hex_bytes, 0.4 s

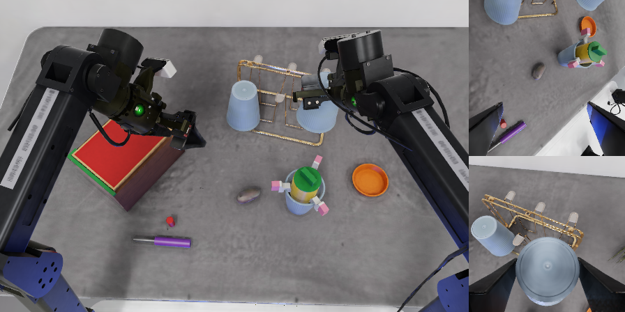R 161 609 444, -15 75 64, 99 7 15, 62. L -107 596 332, 54 84 4, 75 -45 -49, 90. Camera 864, -2 90 44, 100 3 0

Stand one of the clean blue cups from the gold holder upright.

7A86AA696825949506C7787DAA386050B7FF6A50C5
